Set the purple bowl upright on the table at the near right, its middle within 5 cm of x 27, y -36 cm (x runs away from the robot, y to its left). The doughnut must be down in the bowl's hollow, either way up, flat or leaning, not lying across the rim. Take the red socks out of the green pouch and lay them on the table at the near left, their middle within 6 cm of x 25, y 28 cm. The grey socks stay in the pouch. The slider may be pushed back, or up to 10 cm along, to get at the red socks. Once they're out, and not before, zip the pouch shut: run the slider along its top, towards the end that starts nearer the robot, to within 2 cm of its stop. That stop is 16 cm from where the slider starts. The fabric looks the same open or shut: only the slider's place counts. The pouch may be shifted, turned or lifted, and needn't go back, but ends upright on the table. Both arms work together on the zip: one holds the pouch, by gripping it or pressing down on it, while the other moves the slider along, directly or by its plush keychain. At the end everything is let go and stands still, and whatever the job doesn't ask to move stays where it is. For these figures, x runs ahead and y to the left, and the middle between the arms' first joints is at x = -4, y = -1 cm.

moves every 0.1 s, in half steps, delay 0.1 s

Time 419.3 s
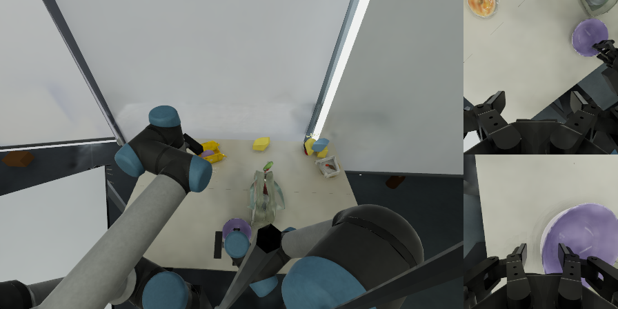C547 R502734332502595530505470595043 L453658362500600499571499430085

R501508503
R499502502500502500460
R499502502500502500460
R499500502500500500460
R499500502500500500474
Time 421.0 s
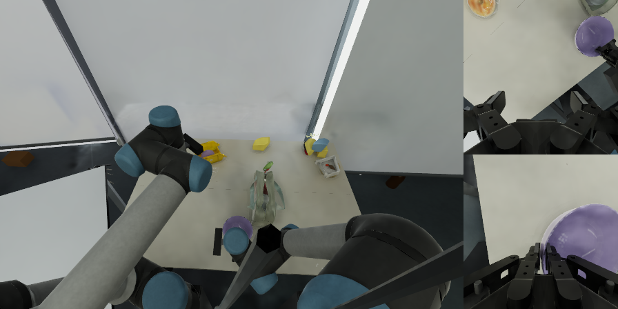C547 R503724332504596529510471595007 L453658362500600499571499430085

R499382502502532501493
R500382500502532501493
R499382502502534501493
R497382501502534501493
R497424501502522501493
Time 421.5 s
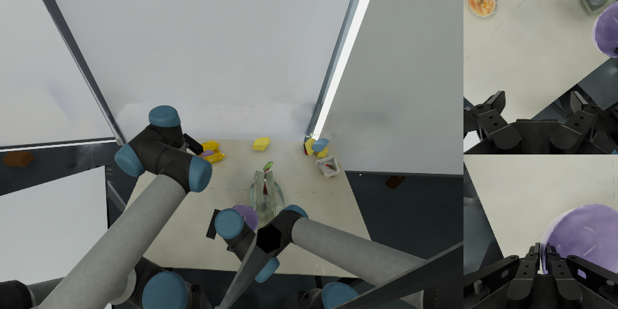C547 R503697332511596527535471589007 L453658362500600499571499430085

R498466499500508500493
hold
hold
hold
hold
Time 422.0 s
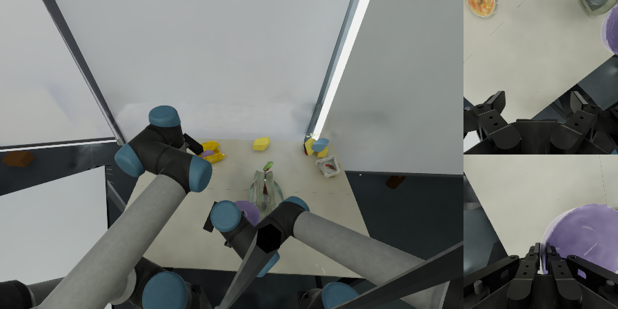C547 R503693332512596527538471588007 L453658362500600499571499430085

R519492511502510501493
R574478531502536501493
R638464545500568500493
R678458540500586500493
R670462520500584500493
R620476504500560500493
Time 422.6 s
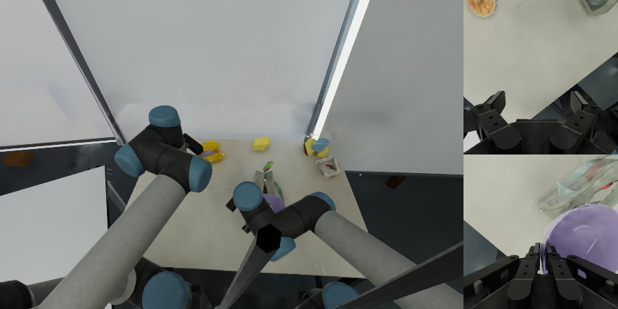C547 R531686339523596519575470560007 L453658362500600499571499430085

R556490498500528500493
R514500498500506500493
hold
R503502499
R503502499
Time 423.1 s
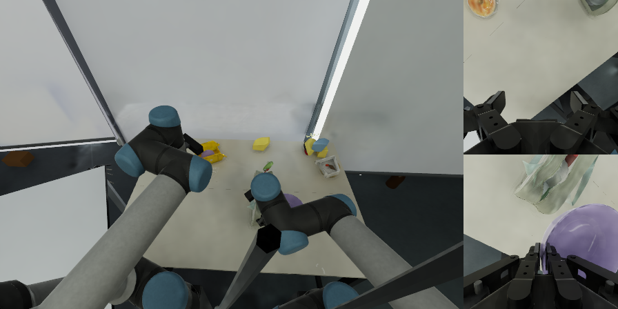C547 R538684339525596516581471550007 L453658362500600499571499430085

R503504499
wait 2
R506506507500502500493
R522526524500510500493
R545554545500518500493
R572582563498528499493
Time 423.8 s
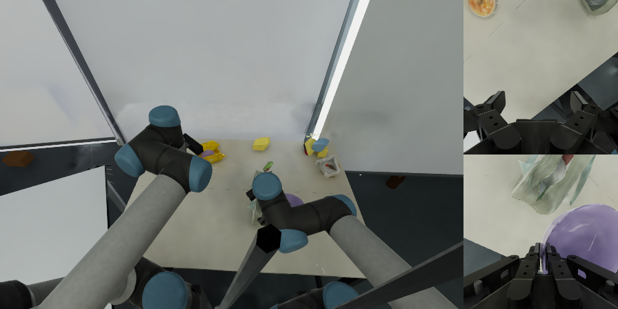C547 R540687342525596515583470547007 L453658362500600499571499430085

R597602566498534499493
R620614559500540500494
R635620542500542500494
R639616519499542502494
R634608497497540501494
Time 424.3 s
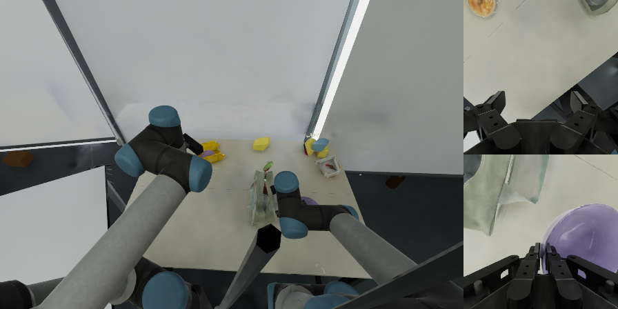C547 R565711354529595507593470521007 L453658362500600499571499430085

R619594481500538500494
R600578472500534500494
R574558471500526500494
R543536478499516502494
R518516491
